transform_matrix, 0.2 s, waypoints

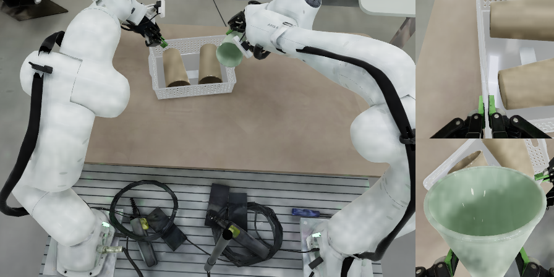R 588 -51 160, 24 48 -84, 44 72 54, 75. L 644 208 64, 2 -58 -82, -99 -14 7, 8. Camera -230 24 1123, 43 0 -90, 5 -100 2
right matrix: -0.865 0.441 0.239 0.588 0.500 0.719 0.483 -0.051 0.041 0.537 -0.842 0.160; gripper: 0.075
left matrix: 0.157 -0.987 0.020 0.644 -0.806 -0.140 -0.575 0.208 0.571 0.074 -0.818 0.064; gripper: 0.008

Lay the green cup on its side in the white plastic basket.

right matrix: -0.920 0.274 0.281 0.585 0.366 0.856 0.364 -0.001 -0.141 0.438 -0.888 0.158; gripper: 0.035
left gripper: 0.000
